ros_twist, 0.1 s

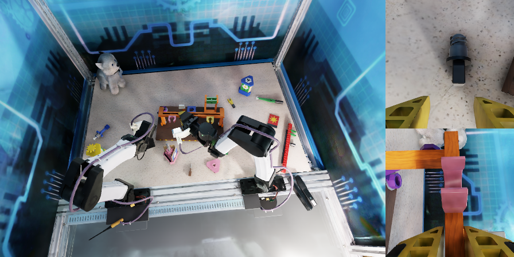R 330 37 146, 80 60 -2, 2 0 100, 14. L 256 233 49, 49 16 -86, 25 -97 -4, 36. Camera -185 9 982, 46 -2 -89, -9 -100 -2

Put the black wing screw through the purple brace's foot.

right_twist: {linear: {x: 0.000, y: 0.000, z: 0.000}, angular: {x: 0.00, y: 0.00, z: 0.00}}
right_gripper: {position: 0.000}
left_twist: {linear: {x: 0.002, y: -0.001, z: 0.005}, angular: {x: 0.00, y: 0.00, z: 0.00}}
left_gripper: {position: 0.036}
